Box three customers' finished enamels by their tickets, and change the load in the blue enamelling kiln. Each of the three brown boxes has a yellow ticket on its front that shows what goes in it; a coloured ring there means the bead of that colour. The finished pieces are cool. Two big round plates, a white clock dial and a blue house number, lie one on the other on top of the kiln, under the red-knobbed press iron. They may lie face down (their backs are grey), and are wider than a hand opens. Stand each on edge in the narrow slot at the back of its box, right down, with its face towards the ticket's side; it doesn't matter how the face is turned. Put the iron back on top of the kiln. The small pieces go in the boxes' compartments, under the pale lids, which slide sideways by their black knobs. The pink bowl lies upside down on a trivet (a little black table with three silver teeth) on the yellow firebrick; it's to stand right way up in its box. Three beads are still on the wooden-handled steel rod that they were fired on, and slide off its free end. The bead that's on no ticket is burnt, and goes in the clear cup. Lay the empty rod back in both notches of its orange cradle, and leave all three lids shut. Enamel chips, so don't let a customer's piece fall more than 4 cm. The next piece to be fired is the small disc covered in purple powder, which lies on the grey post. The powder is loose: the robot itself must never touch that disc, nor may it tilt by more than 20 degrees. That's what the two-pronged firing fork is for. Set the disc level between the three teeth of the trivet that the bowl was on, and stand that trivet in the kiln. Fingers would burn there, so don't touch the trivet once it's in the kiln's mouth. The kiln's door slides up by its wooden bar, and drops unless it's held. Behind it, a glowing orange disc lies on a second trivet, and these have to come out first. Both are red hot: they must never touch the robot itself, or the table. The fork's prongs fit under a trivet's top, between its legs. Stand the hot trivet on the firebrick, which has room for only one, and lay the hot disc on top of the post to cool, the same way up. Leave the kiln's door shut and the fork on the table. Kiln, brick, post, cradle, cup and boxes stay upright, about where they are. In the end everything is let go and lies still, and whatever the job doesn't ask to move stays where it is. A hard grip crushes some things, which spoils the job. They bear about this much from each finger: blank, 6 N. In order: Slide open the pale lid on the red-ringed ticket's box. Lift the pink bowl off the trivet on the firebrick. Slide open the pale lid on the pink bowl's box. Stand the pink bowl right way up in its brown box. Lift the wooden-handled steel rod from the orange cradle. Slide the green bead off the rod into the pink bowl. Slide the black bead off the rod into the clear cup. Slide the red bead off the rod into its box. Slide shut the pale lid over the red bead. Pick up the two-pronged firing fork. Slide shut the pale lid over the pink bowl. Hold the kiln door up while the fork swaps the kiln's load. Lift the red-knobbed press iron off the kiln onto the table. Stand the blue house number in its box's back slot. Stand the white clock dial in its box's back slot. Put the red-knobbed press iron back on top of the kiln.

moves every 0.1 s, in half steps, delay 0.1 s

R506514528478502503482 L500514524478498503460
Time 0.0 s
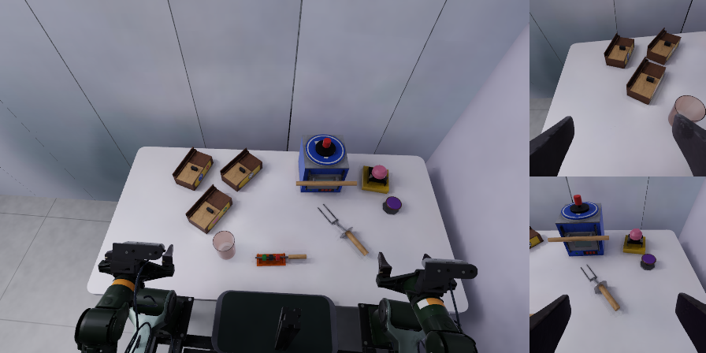C555 R585676316506548587600498495100 L430677323502555584600505495100

R514526555458504507482 L499526550456496507460
R521536583444506510491 L499538576440496508460
R526536599444506510500 L500538592440500506460
R531540614450506507500 L501540606446506499460
R534542626456508505500 L501544616452510495470
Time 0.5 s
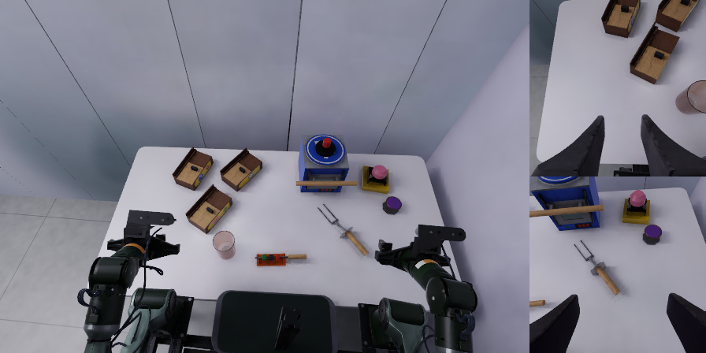C555 R588684328503575566600502493083 L430684334497581559600508495029

R537548638466508502500 L506548630461516490486
R539552648474508500500 L507554640469518490500
R540554652484508497500 L505558646481520489500
R540554654492508497500 L505558648489520489500
R540554654500506496500 L505558650497520490500
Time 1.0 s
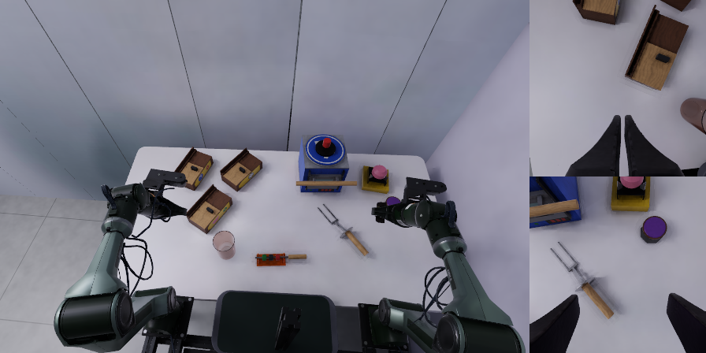C555 R595696356504590543599502486083 L430697360506594533598500482004

R540554656506506494500 L505556650503518490500
R542554656512504493500 L503558650509518491500
R542554656516506493500 L503558650514518493500
R540552654520506495500 L503558650518518497500
R542550654522506495500 L505556650522518499500
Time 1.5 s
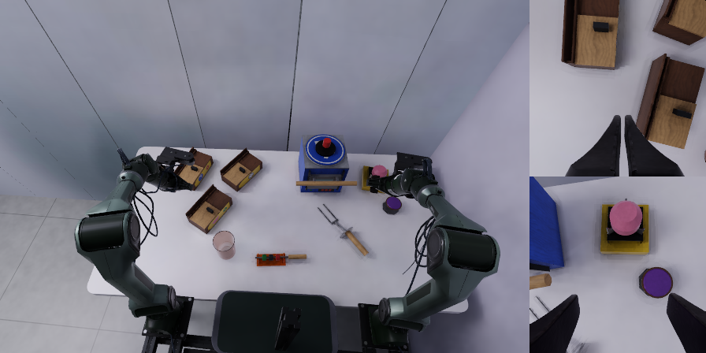C555 R602709386508589545598500483083 L430710389516593532595495468004

R539544636524504494500 L506548632522514501500
R538536618522504495500 L505542612520512501500
R527518572516502495500 L507522572514506501500
R518504537510502495500 L508508538508504499500
R511496515506502498500 L509498517
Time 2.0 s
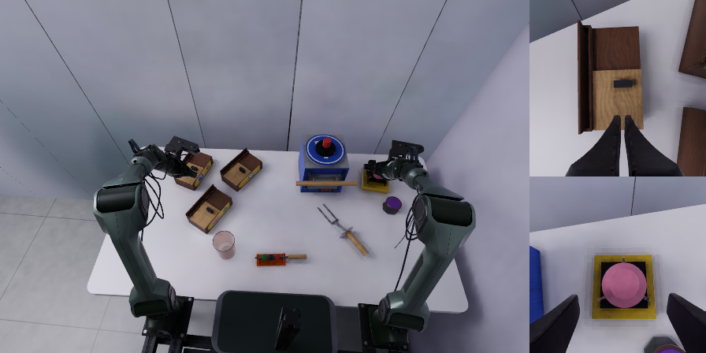C555 R607719409511583554598500480083 L430720410518589541591500459004

R509494509 L509496509
R508494507 L508498507
R508494507 L508500507
R506496506 L506498508
R504498504 L504500506
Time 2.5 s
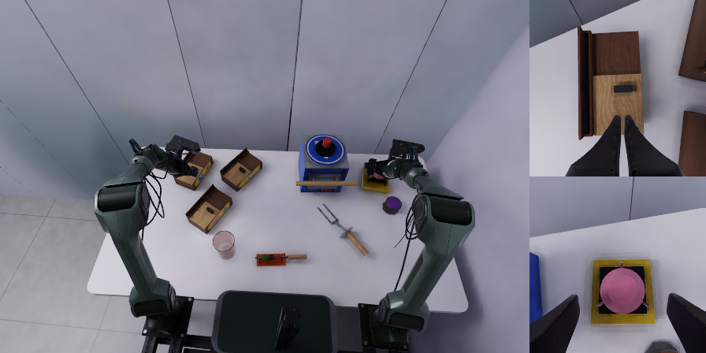C555 R608718410511582556598500479083 L430720412519589542591500459004

hold
hold
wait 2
R503516510 L500522502
R503532520 L500546502
R506542524 L502556506
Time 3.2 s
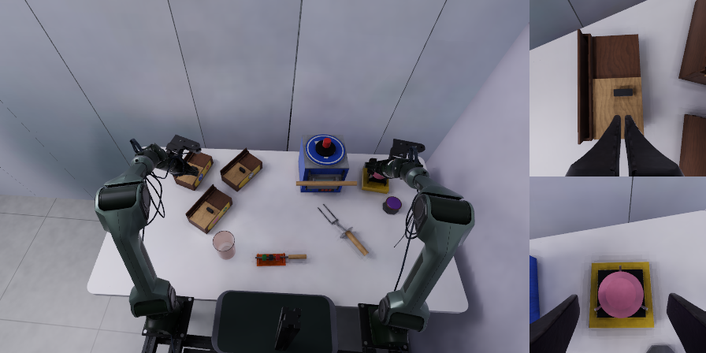C555 R608719411512582556598500479083 L431721413519588543591500459004

R506546524 L504560504496498500500
R503532518 L509540509
R503520512 L511520517
R500506506 L518504539
L524496557
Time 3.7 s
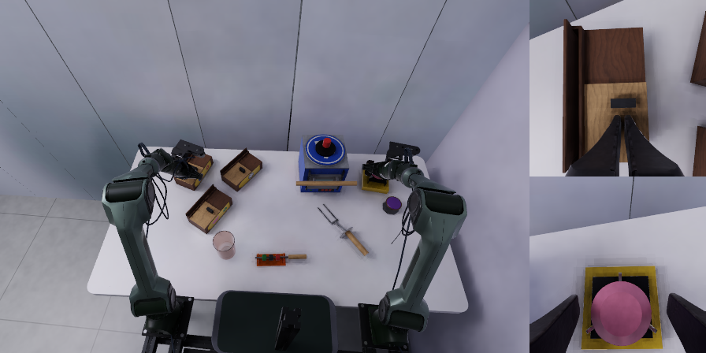C555 R609727415512582556598500479083 L432730416519589542592500460004

L530500562
L534502564498500500500
R500500500498500500460 L532502562
R500500500498500500460 L530502558
R500500500498500500460 L523502543
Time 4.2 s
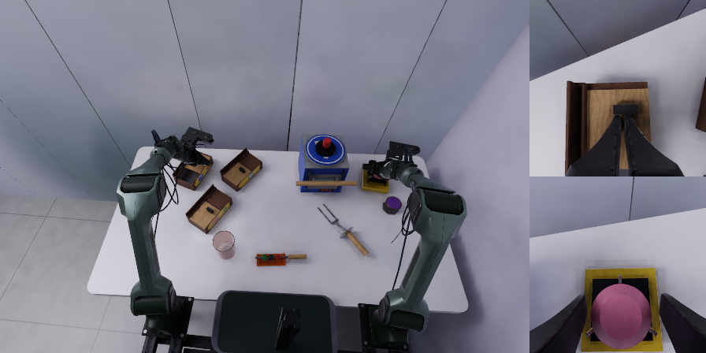C555 R609726415512582556598500479060 L439729431519588544592500460004

R498504496498500500460 L516502531
R498490496498500500460 L507502514
R496474496498500500460
R494460496 L495476480496502500500
R494446500 L494448464
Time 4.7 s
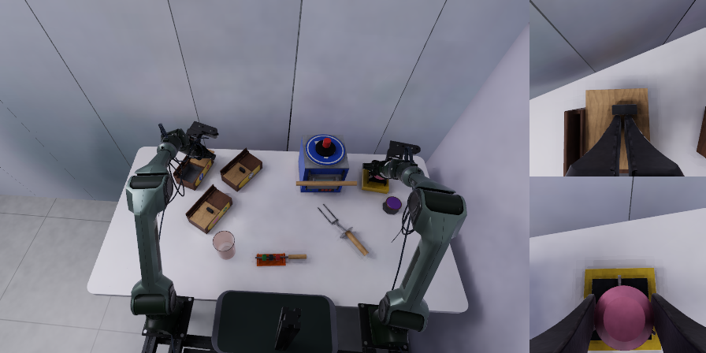C555 R610726415512583555598500479051 L441730437519588543592499460004

R496456502 L500448412494506504500
R496470502 L510458369492510504500
R496484502 L514480341492514506500
R496488500 L518492335492516506500
R496488502 L520492334494514506500
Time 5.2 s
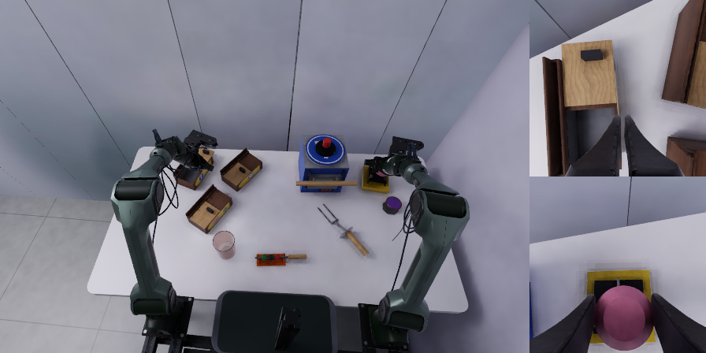C555 R610721415512583555598500478051 L443723415519591536589499455004

R496488502 L520490336494512504500
R496490502 L518490335494512504500
R496492502 L518492335494512504500
R496496502 L515494353494512504500
R496498500 L514496373496510504500
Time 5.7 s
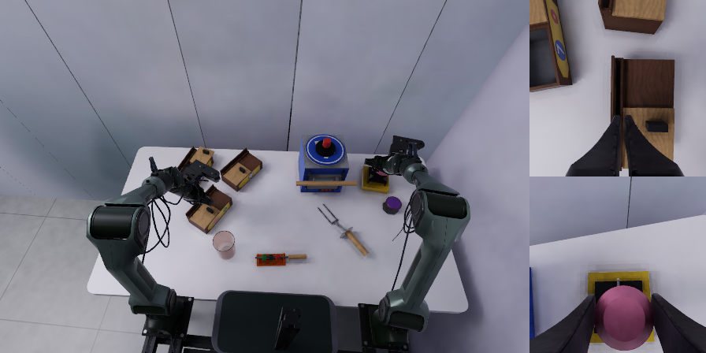C555 R610720415512582555598500478051 L448721381520594529585499447004

L505496424498506502500
L500498462
L497498486
L497500490
L495500490
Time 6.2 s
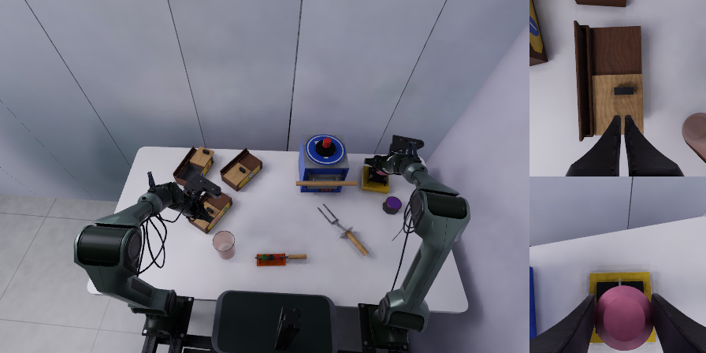C555 R610719415512582555598500479051 L449720369520594527583499444004

L496502492
L498500494
L498500496
hold
hold
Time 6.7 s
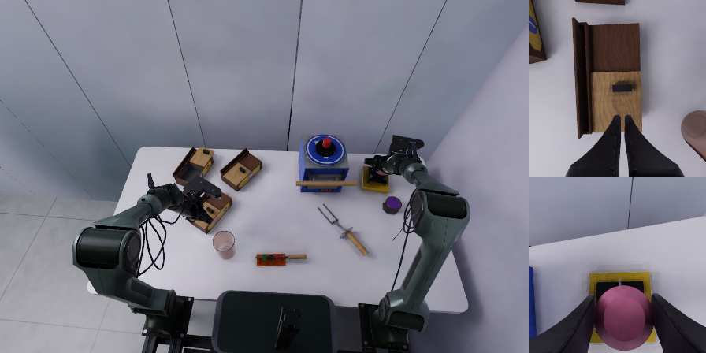C555 R610719415512582555598500479051 L449720368520594527583499444004

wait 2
R476482498501506510490 L500524502
R451462493501512522490 L500548504
R417434489503522540490 L503558508
R395416487503528552490 L507558510
R383406485502530560490 L513538515
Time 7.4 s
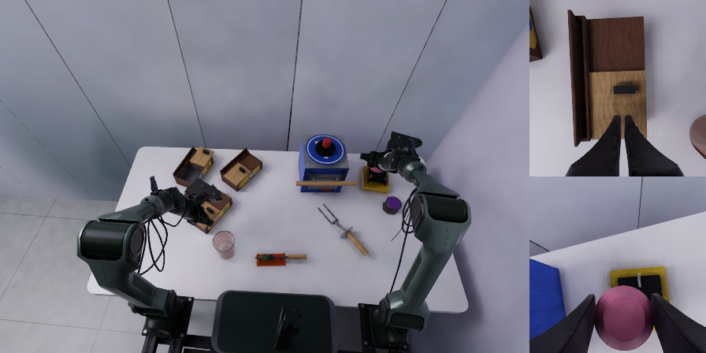C555 R601712414506583556595512473051 L449726369519594528583500444004

R379400488500528564490 L519520521
R377400490496526568490 L532510538
R375404492494524570490 L542502557
R367412490489520573490 L548502567
R363418487485516575490 L550502569
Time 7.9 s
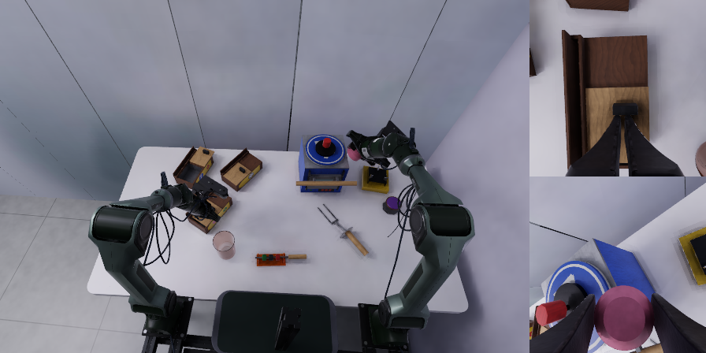C555 R575693412480580556574550456051 L454729376520594529583500444004

R359426483481512575490 L548504563
R357430481479508575490 L546504559
R357436481475504576490 L537504546
R359440481473500576490 L528504536
R361448481469496576490 L517506519
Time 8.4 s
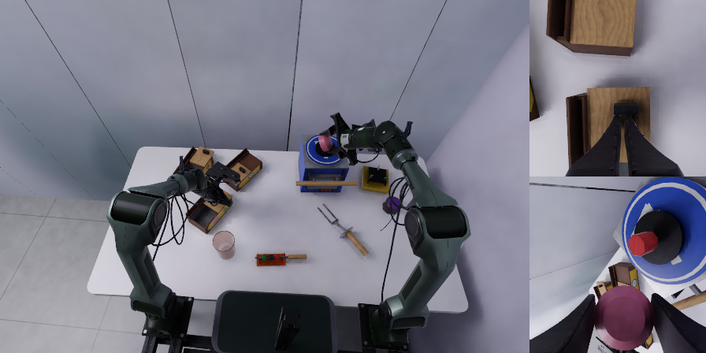C555 R547677409445567550538573444051 L462729388519594529583500444004

R363456481467494574490 L511506509
R366462480464494572490 L504478502498502498500
R371464482462494573490 L502450498498500494500
R371468482460492571490 L514412501494494474520
R371470484458492571490 L527382510493488454520
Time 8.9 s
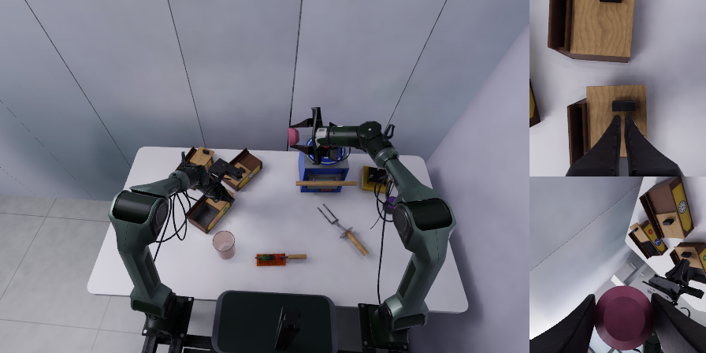C555 R520668406417541537502570428051 L463725389521594527583498444008

R381476485460490563490 L541370515492484436511
R393478487463492556490 L551368517493482428500
R433486492476494538490 L555368517491482426500
R468490496487496521490 L555366519493484424500
R490494501495498508490 L555364519493484424500
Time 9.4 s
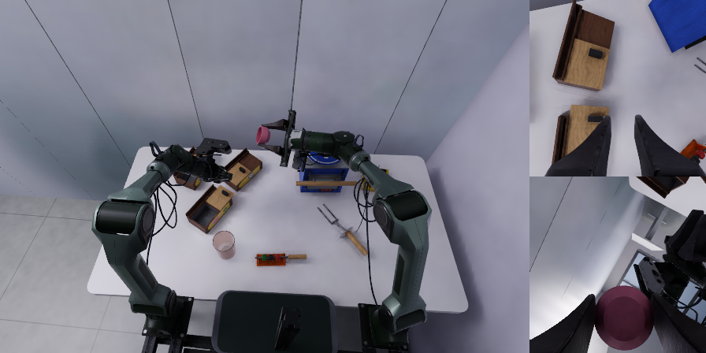C555 R498665403405515528483550415051 L471701393553580528581461457023

R498496502 L555360519493484422500
L553358519493484422500
L551356521495484422500
L547366517495484428500
L543376515496486436500
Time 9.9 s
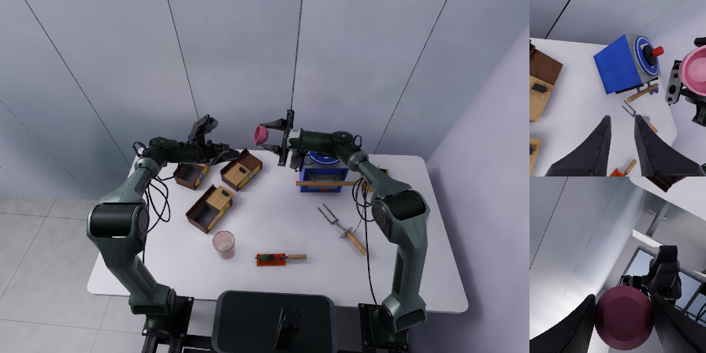C555 R498664403405514527483549414051 L480677397581547535557423471023

L529414510499492456500
L516450503500498476500
L510474497501502488500
L510482495502504494500
L510482493502504494500
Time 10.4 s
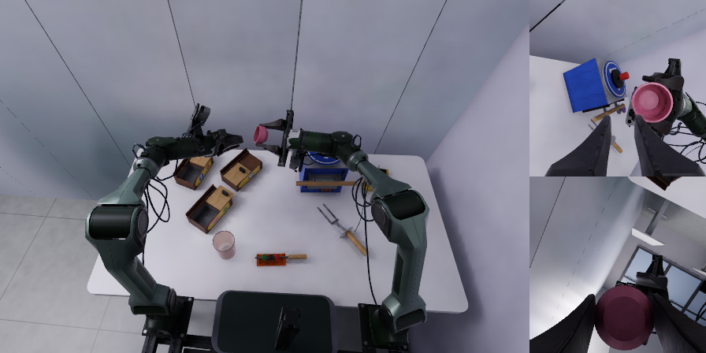C555 R497664403404513526483548414051 L483666400586531540542413476023

L510484493502504494500
L508486496502504496500
L504488498
L502492500
L500496502
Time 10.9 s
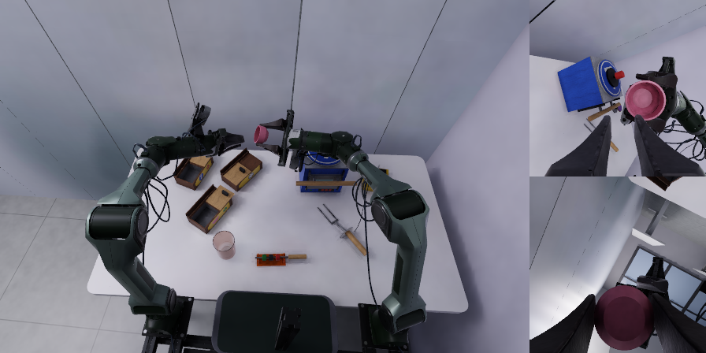C555 R498664403404513526483548414051 L484665399588529539540412476023

hold
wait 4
L514504507500500498500
L531508514502498498500
L543512519
L544520527
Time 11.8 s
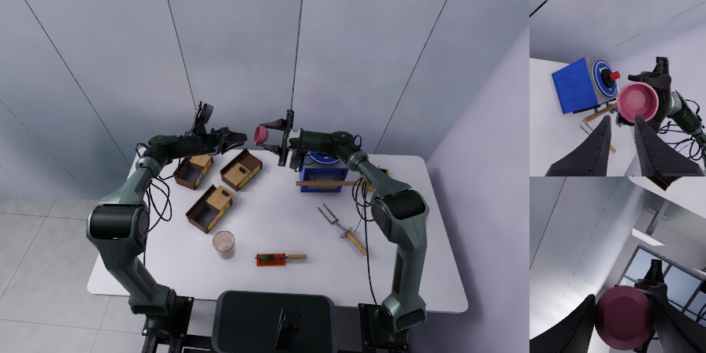C555 R498664403404513526483548414051 L488663399588527538538411474023

L540524530
L536524528500494502500
L525520522500494502500
L515518519
L505514514
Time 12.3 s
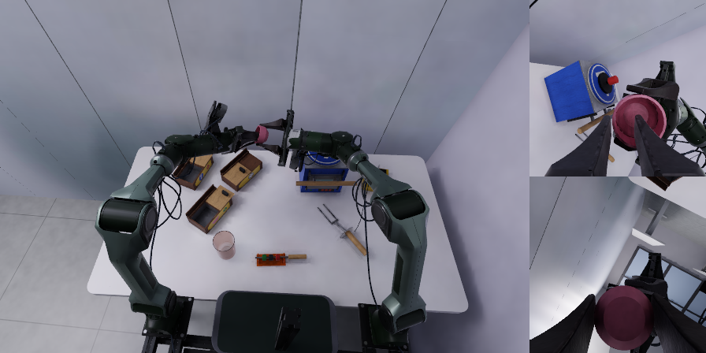C555 R498664403404513526483548414051 L496665402588526539538411474023

L501514512
L499514510
L499514510
L499514508500498502476
L499514508500498502476
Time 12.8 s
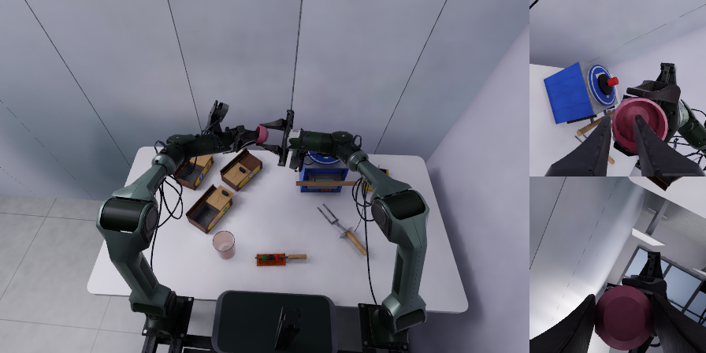C555 R498664403404513526483548414051 L496666403588526540539411474017

L500508504500498502489
R498504498 L500504500502500502495
R498504498 L500504500502500502495
R498504498 L500504500502500502495
hold
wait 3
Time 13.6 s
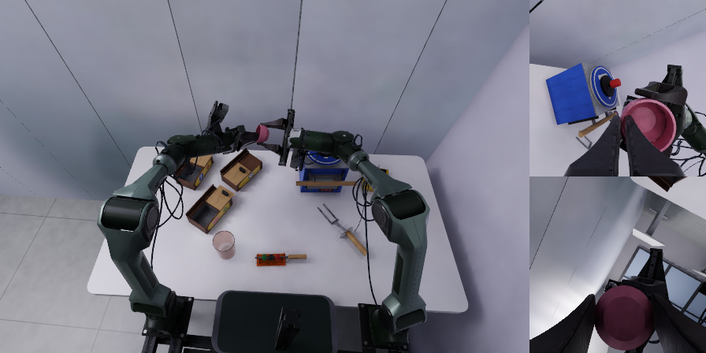C555 R498664403405513527483550415051 L496667404587526541538411476005

R500502500496500500528
R500502500496500500528
R500502500498500500523
R500500500508498497505
R500500500510498497500 L498500498494500496496
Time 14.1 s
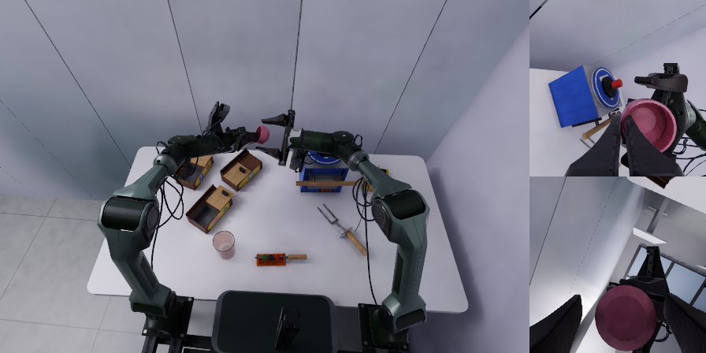C555 R498664403405513527481544412078 L497667404587527542540413471005

R500500500508498497500 L498500500494500496496
R500500500506498500500
R534496492504500500500
R567494484504500498500
R580512459519496481462
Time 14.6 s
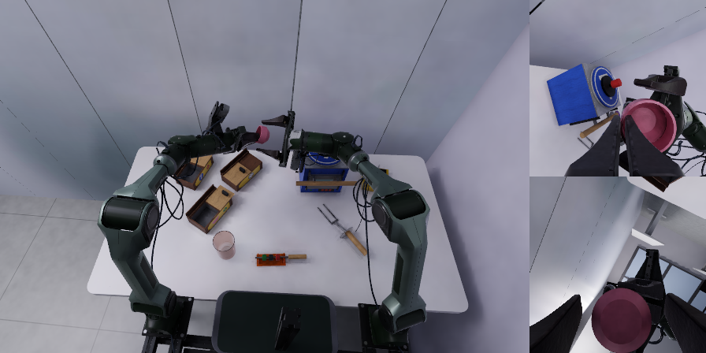C555 R500666402404514526483547413078 L497667404587527541539412474005

R579528443538494466462
R554550428553486453476 L475524490495490514496
R533562426559480446495 L450548477488482527496
R524568430561474444500 L421582461481470545496
R522568434561472444500 L405598450477462556496
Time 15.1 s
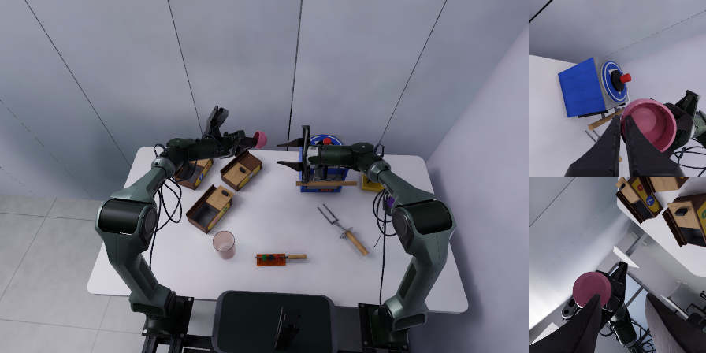C555 R512674390408531525505570429041 L493672401583536543547414481005

R520568435561468446500 L394606447476460562496
R520566435561464448500 L390606447476458562496
R520566439559460450500 L403594448478462558496
R520564439559456450500 L411584452481466551496
R522564440557452452500 L419572459485470547496
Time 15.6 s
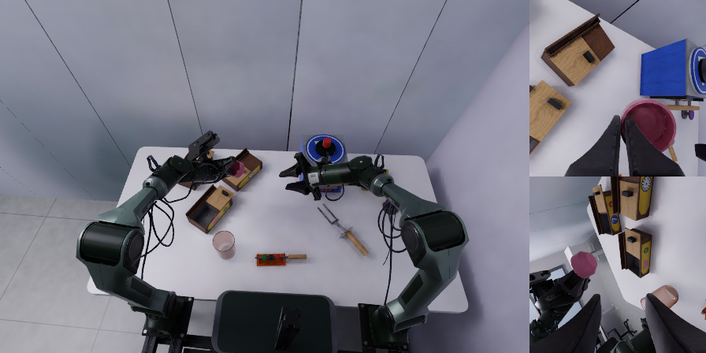C555 R516688377418554519546582466041 L473694389549573547579440512005

R522562440555450454500 L424566463489472545496
R522562442553446457500 L428562464489474543496
R521560445553444457500 L430562466491474541496
R521560447551442459500 L426564465489474543496
R521558447550440461500 L423572459487474545496
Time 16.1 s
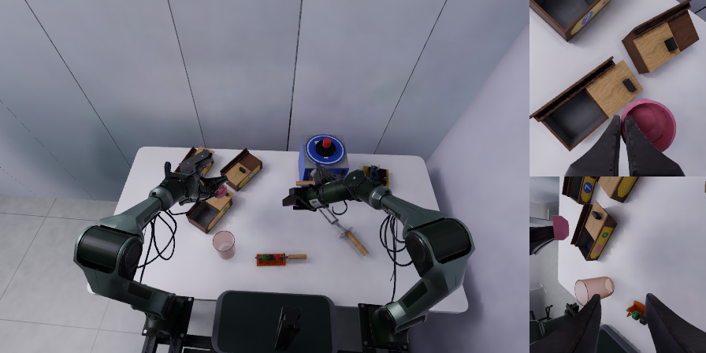C555 R520702363431571513572567517041 L457709380514590542589470535005

R523558446546436463500 L425576457483474545496
R523556448546434463500 L429578454483474543496
R521556451544432465500 L454550471490484529496
R521554451542430467500 L479524485495494514496
R519552453538428470500 L496508496
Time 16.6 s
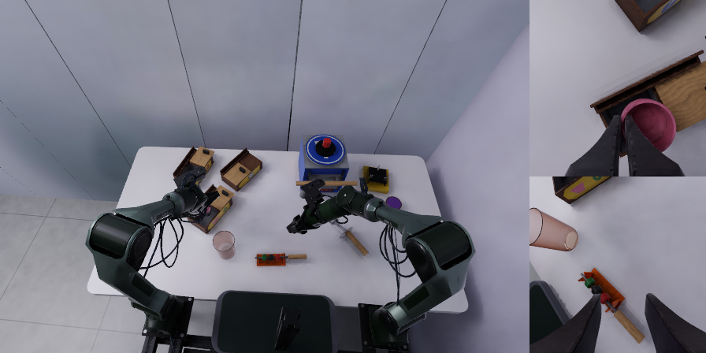C555 R524714351446584506565538566041 L443722372482593532585499552005

R519552453536426472500 L504504498
R519554455534424474500 L506504500
R521556453532424474500 L506504500
R521558455529424476500 L504502500
R519556455527422476500
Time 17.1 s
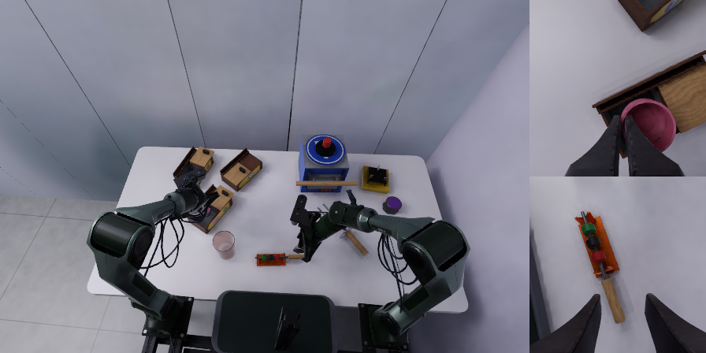C555 R528725340460592501526510596041 L443722372481593532585500552004

R512538471517448483500
R507520488509472491500
R504508498506492496500
R502506502
R502504502
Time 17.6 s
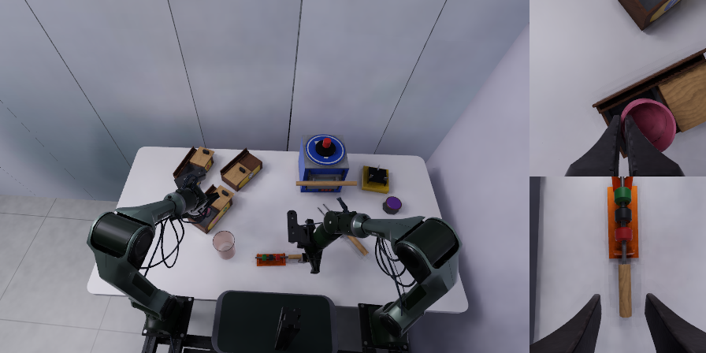C555 R530730335467594498498501600041 L443722372481593532586500551004

R502504502
R502504500
hold
hold
hold
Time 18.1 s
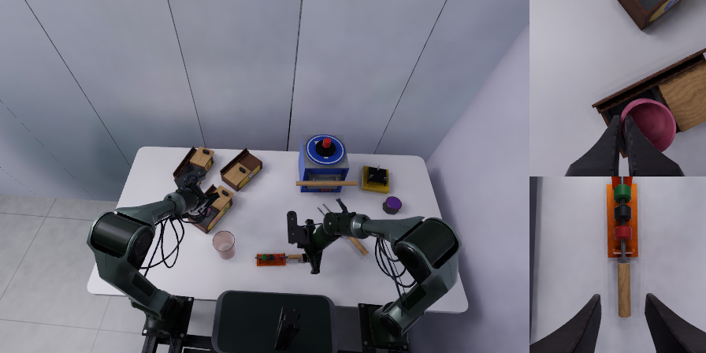C555 R530730336468595499498500600041 L443722372481593532586500551004

hold
hold
R494516500 L504516498500500498496
R488532501 L506530496498500494496
R484542503 L506542498
R482540503 L502546500
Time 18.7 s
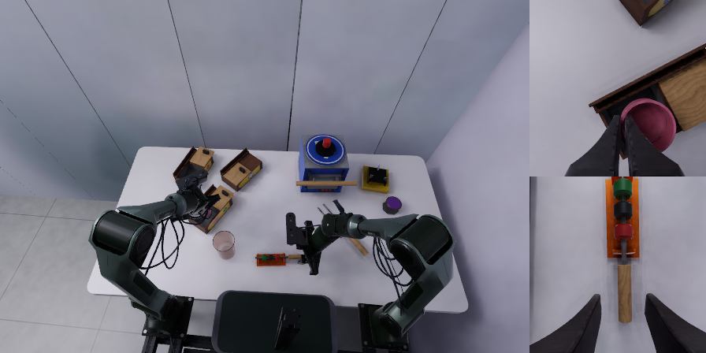C555 R529734336469595499498500600041 L444725371482593531587500550004

R484528503 L500546502
R488518503 L496542502
R492508503 L496532502
R494502502 L496524502
R496498502 L494512500
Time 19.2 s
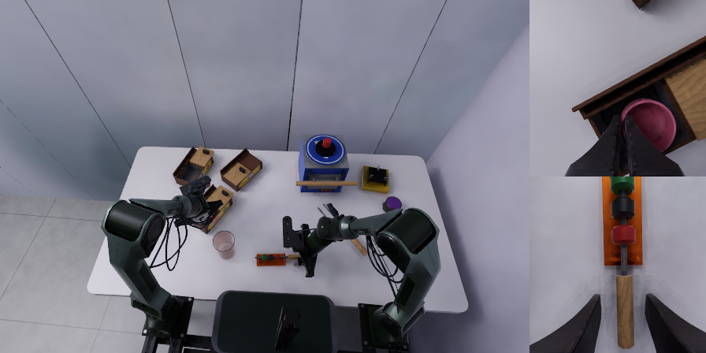C555 R527739336469595499498500600041 L445734371484594531587499549004

R496498502 L494506500
R498498502500500502460 L496502500500496500514
R496498502500500502460 L498500502500496500509
R498498502500500500475 L498500502500496500505
R498498500500500500488
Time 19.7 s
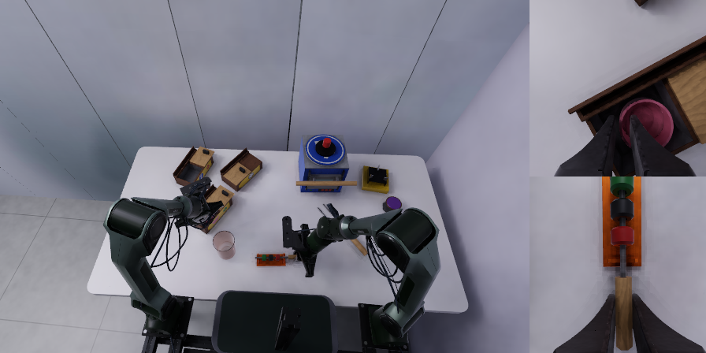C555 R527739336468595499498500600014 L445735371484594531587499549014

R498478502500500500488 L496484502
R498458502502500500488 L496468502
R495440520502514502490 L500436504
R494430532500526502490 L503410508502496496500
R490436557500546502490 L537414518495496480523
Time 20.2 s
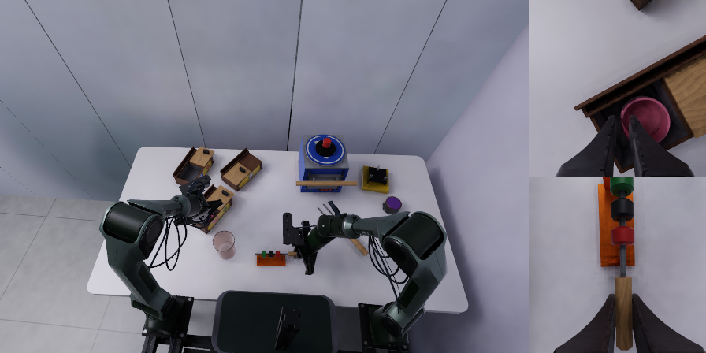C555 R527734337468595501502499600013 L445730371484594531587499548013

R487442573500560502490 L570430524486498463523
R485448581500568502490 L604444530479500447512
R483450583500570502490 L622450534474502438500
R485452581500570502490 L639452535470502432500
R487456581500568502490 L649452537467504428500
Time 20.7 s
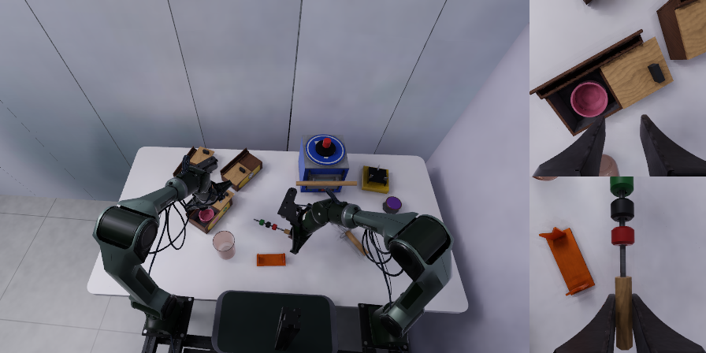C555 R523723352471595514542500591014 L462718377510597520585481549035

R489460577500566500490 L655448536465504424500
R487460575500564500490 L655444538467506422500
R493472549500544500490 L636448533472506432500
R498484526500524500490 L618452529476506441500
R501494508500508500490 L573464517484504461500
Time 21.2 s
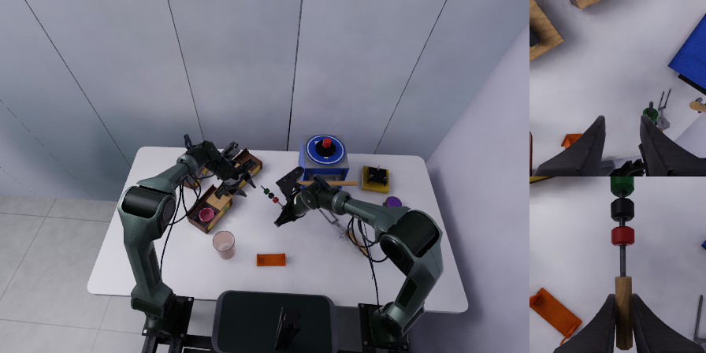C555 R521717366478595524575500566014 L491710385555584499571454553035

R500496502 L537474508491502479500
R500494502 L512480503495500490500
R500494504 L504482504500498494500
R498494504 L504484506500498494500
R498494502 L502486506500498494500
